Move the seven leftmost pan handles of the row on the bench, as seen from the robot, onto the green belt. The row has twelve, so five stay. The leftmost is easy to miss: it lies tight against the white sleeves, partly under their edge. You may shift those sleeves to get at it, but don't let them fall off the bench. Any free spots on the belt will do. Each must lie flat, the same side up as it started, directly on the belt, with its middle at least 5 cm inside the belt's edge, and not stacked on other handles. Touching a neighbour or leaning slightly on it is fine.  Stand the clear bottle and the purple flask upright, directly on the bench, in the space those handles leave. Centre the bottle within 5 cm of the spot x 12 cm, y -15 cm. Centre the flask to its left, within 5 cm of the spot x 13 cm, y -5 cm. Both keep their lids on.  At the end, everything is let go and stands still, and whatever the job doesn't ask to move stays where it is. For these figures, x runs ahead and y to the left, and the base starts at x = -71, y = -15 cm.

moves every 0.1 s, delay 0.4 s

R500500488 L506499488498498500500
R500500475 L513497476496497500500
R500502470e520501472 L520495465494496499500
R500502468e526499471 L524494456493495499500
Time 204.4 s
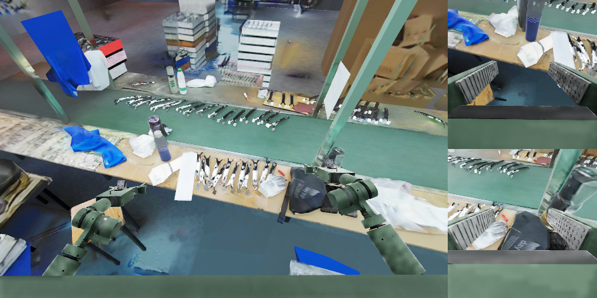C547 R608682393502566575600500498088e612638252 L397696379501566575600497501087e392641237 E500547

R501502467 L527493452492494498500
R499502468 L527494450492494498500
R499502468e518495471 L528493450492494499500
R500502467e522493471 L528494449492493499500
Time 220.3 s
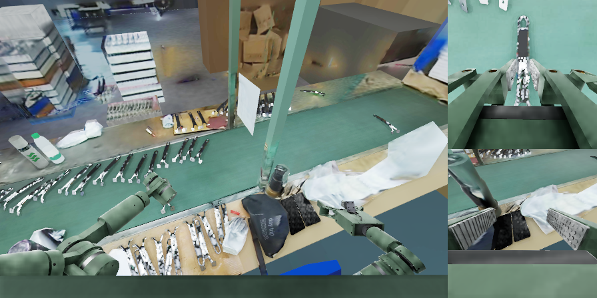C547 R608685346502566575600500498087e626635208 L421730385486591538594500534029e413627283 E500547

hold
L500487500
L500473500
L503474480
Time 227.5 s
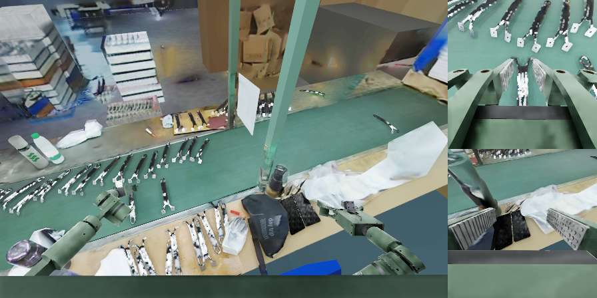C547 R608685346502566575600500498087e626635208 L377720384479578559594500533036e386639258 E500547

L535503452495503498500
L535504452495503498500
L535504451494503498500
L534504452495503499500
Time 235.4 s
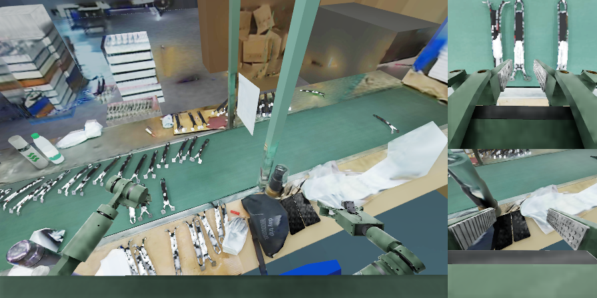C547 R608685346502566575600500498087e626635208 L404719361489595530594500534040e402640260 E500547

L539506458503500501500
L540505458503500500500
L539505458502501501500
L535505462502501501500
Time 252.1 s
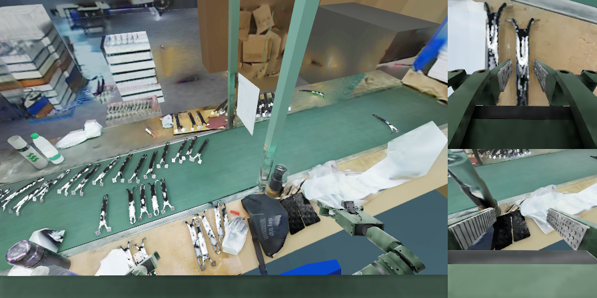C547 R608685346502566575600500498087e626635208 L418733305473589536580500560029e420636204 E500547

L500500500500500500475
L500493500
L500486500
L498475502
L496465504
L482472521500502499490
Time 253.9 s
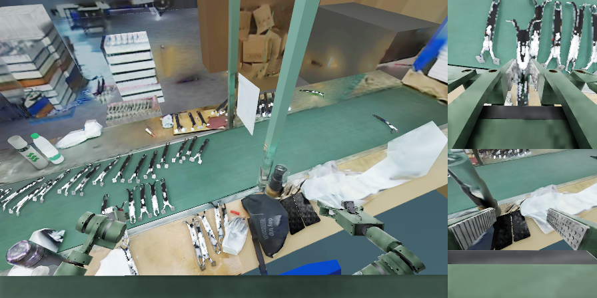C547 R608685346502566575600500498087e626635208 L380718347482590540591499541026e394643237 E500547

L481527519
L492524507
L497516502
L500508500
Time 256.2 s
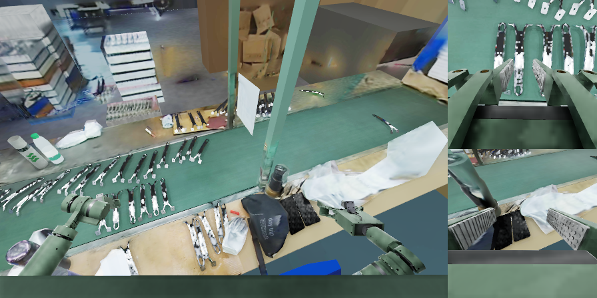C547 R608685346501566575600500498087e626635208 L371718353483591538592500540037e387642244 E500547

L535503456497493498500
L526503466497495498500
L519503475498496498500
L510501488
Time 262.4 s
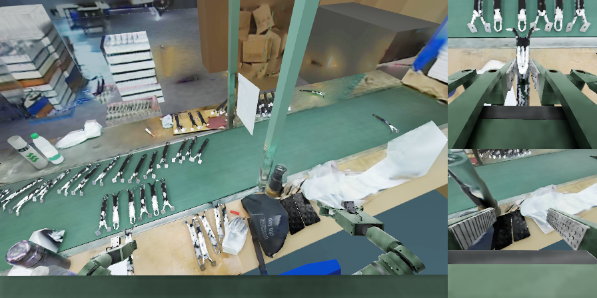C547 R608685346502566575600500498087e626635208 L396717319484588546594500533026e395639205 E500547

L448498532
L448498532
L448498532e473494529
L448499532e475493530
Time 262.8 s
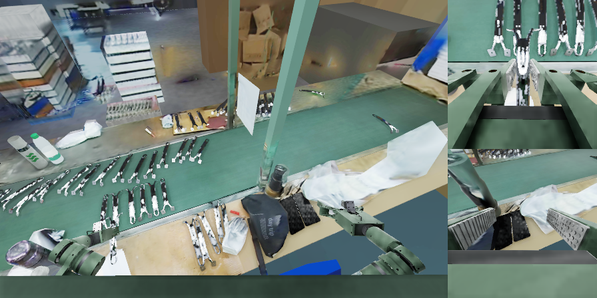C547 R608685346502566575600500498087e626635208 L374717332484587546594500533026e381640217 E500547

L450500531
L450506530
L452512529
L466521520
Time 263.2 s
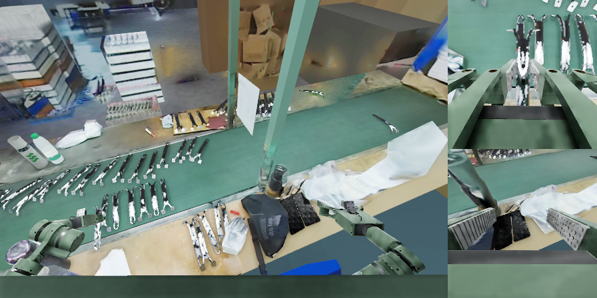C547 R608685346502566575600500498087e626635208 L352717346484587546594500533025e368637230 E500547

L480526513
L491524504
L498516502
L500508500
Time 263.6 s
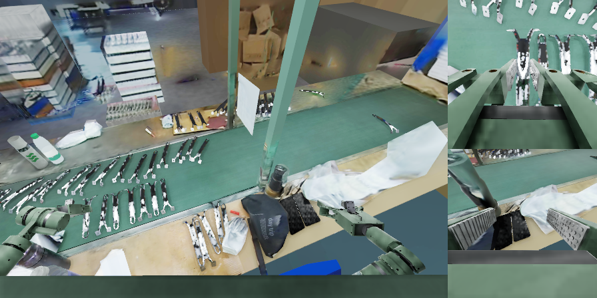C547 R608685346501566575600500498087e626635208 L335722356484587546594500533025e360633242 E500547

hold
hold
hold
hold
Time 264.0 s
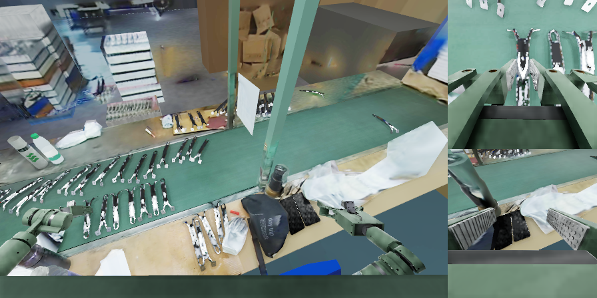C547 R608685346501566575600500498087e626635208 L331731359484587546594500533025e360633247 E500547

L501500500500499500540
L500500500500499500540
L500500500500500500540
L500500500500500500538
L500500500500500500522
L500500500500500500513
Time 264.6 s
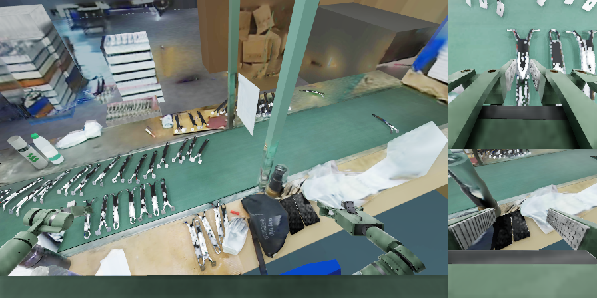C547 R608685346501566575600500498087e626635208 L331731359484587546594500534046e361633247 E500547

hold
hold
hold
hold
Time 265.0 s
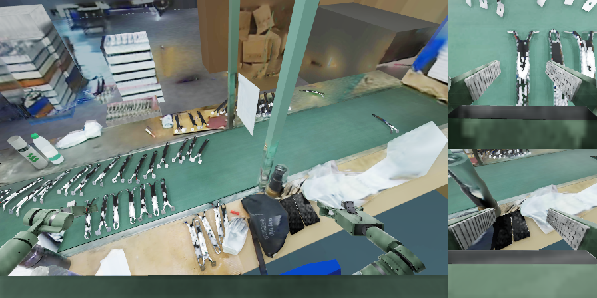C547 R608685346501566575600500498087e626635208 L331731359484587546594500534082e361633247 E500547

L500486500
L501472500
L515469489502499501500
L528469479503498501500
L539480469505494502500
L545486467508490504500
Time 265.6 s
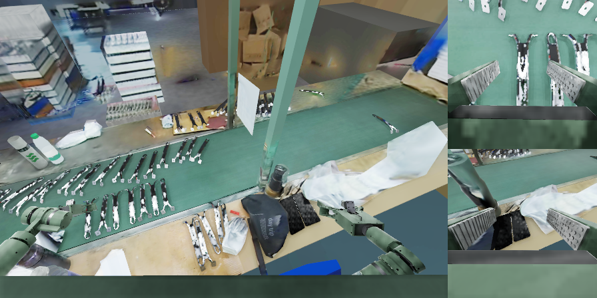C547 R608685346501566575600500498087e626635208 L332724359484587546594500534083e362634243 E500547

L548492463508490504500
L548494463507491503500
L547494459507491503500
L543493457507491503500
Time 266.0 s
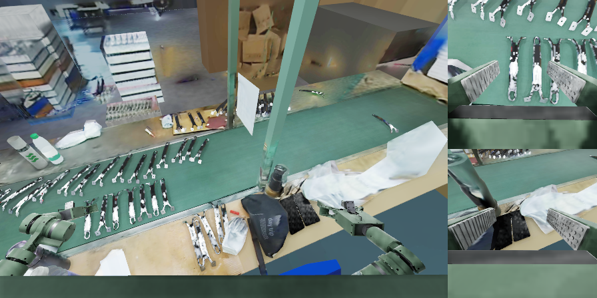C547 R608685346501566575600500498087e626635208 L346714348475582552591501542083e374638227 E500547

L537494452508490505500
L533494448509490507500
L527495442507490508500
L521496441507490507500
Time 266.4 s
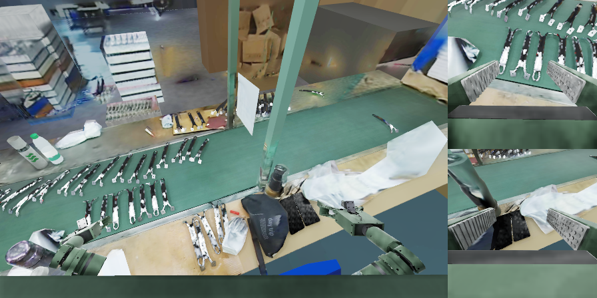C547 R608685346502566575600500498087e626635208 L364710333464574556585501553083e400639209 E500547

L515496450508490508500
L509497458509490509500e485495485
L504496460509491509500e482500490
L500496457508491508500
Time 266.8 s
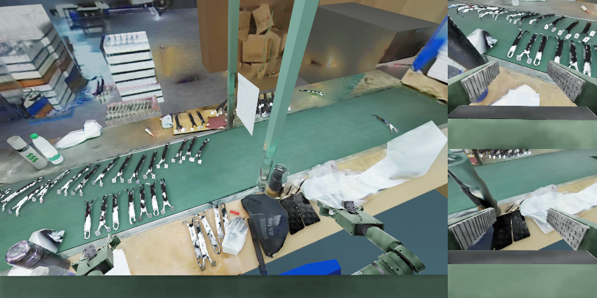C547 R608685346502566575600500498087e626635208 L376706311447561559575501566083e426626191 E500547

L489497455505492506500
L481498457503493504500
L480499467503494504500
L483500479502496503500e487501496
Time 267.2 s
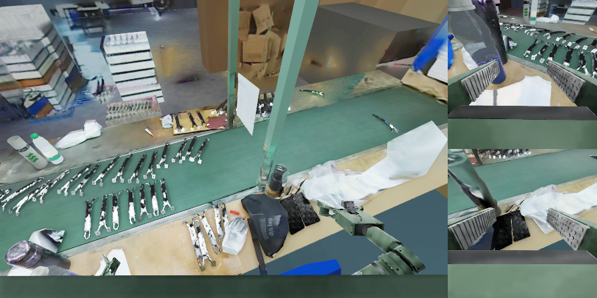C547 R608685346502566575600500498087e626635208 L378703289429543556562500579083e424621183 E500547

L490500490e490502498
L498501499
hold
hold
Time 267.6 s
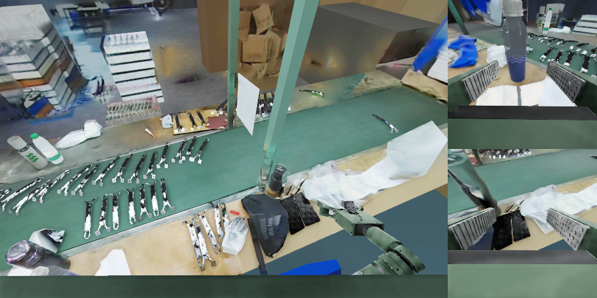C547 R608685346502566575600500498087e626635208 L371702275422537551555500584083e422619180 E500547

hold
L491504505
L481507510
L475509513
L473510514
L474510516
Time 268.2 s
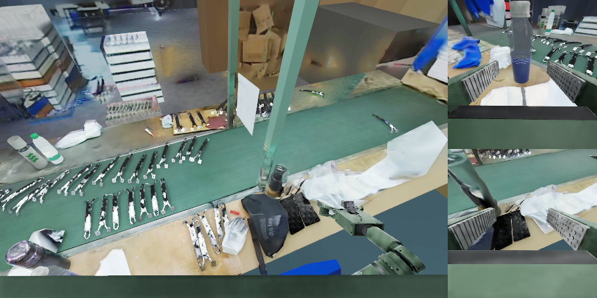C547 R608685346502566575600500498087e626635208 L368703275422536551554500584083e418621180 E500547

L474510516
L475510516
L476510516
L482507513
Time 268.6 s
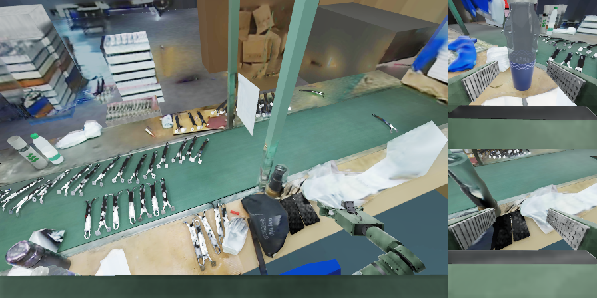C547 R608685346502566575600500498087e626635208 L357708280422536551554500584083e413625184 E500547

L488504509e488506506
L494503504e491503503
hold
hold
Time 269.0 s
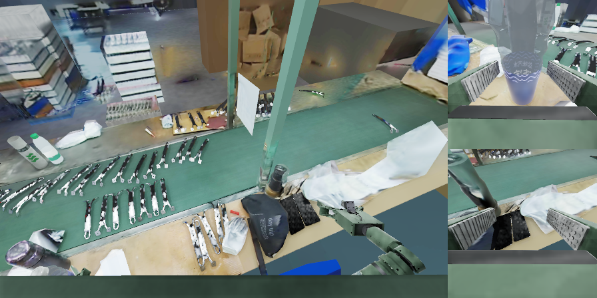C547 R608685346502566575600500498087e626635208 L348712287422536551554500584083e408629189 E500547

hold
L500500500500500500460
L500500500500500500460
L500500500500500500460
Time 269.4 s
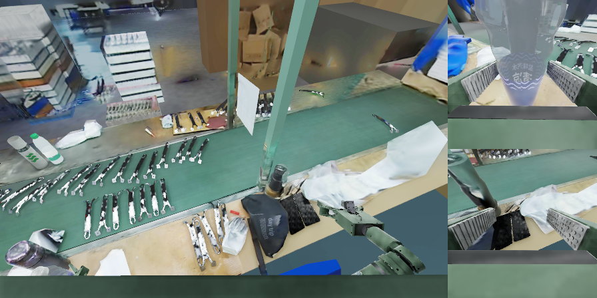C547 R608685346502566575600500498087e626635208 L346713288421536551554500584083e406630190 E500547

L500500500500500500460
L500500500500500500460
L500500500500500500460
hold
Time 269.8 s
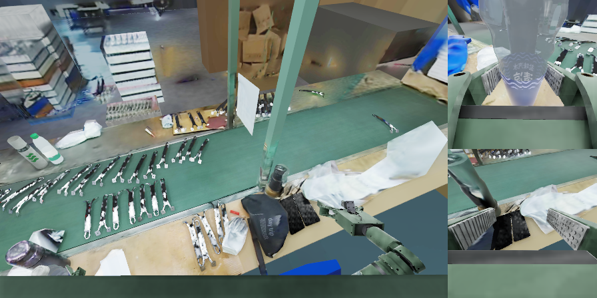C547 R608685346502566575600500498087e626635208 L346713288421536551554500584064e406630190 E500547

hold
L500490500
L500480500
L505468501
L509460502
L525473508500504500490
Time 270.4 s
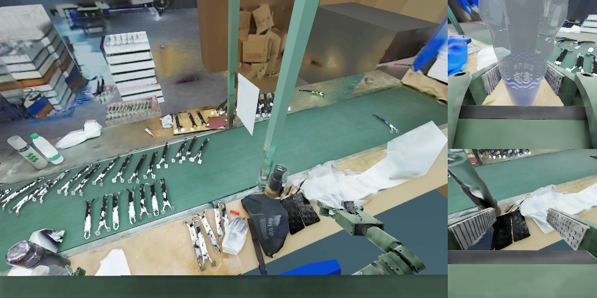C547 R608685346502566575600500498087e626635208 L346711288422536551554500584064e407629188 E500547

L539488514500508500490
L545494518500512500490
L547498519500514500490
L549501519500513500490
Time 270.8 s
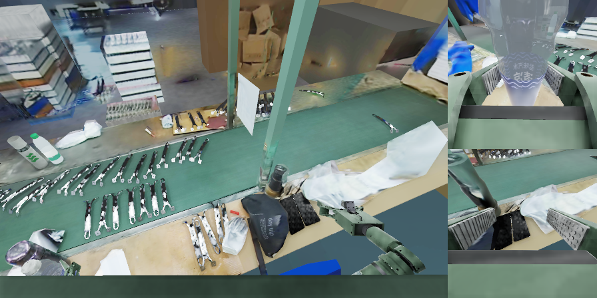C547 R608685346502566575600500498087e626635208 L352697290423536553556500583064e410625183 E500547

L551501520500512500490e493505504
L550501520499512500490e494507506
L551500521500512500490
L550500520500512500490
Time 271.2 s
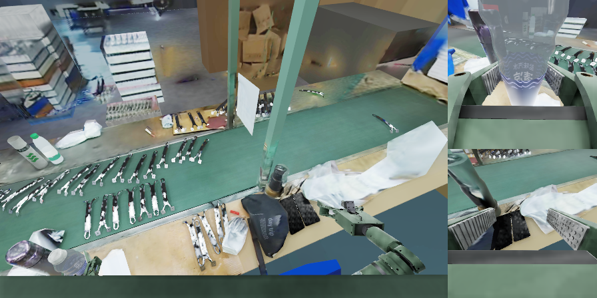C547 R608685346502566575600500498087e626635208 L373696298434536566571500570064e410624182 E500547

L551500521500512500490
L550500520500511500490
L551500521500512500490
L548500520500512500490e496511514
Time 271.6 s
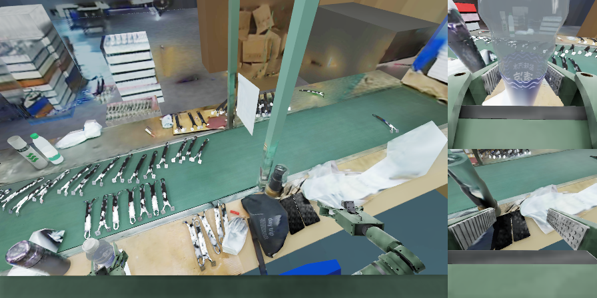C547 R608685346502566575600500498087e626635208 L392696306446536576581500558064e409626184 E500547

L546500519501513500490e493511514
L538500516501515500490
L530501513500515501490
L533506514500508501490
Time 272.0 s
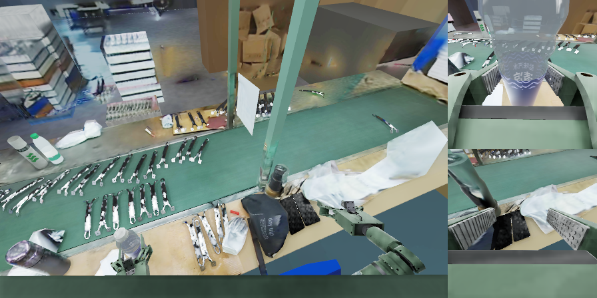C547 R608685346502566575600500498087e626635208 L414697315461537584591500542064e410629188 E500547

L539509516
L529512513
L515515508e505509520
L505509504e498506512
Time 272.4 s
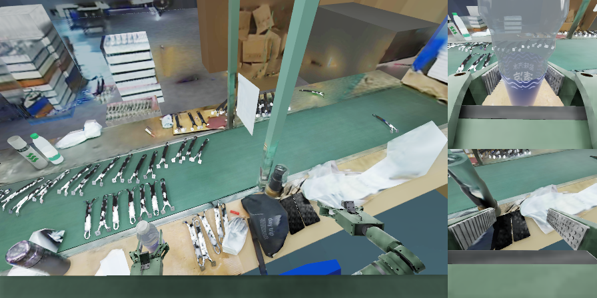C547 R608685346502566575600500498087e626635208 L433699322479536591597501523063e407633193 E500547

L502501502
hold
hold
L500511500
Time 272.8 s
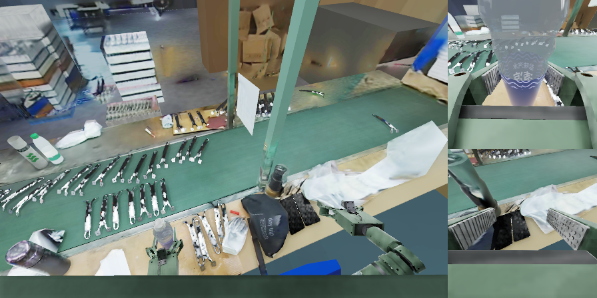C547 R608685346502566575600500498087e626635208 L441703325478536591597500523063e412636201 E500547

L500521500
L500520501
L499517502
L500508501
hold
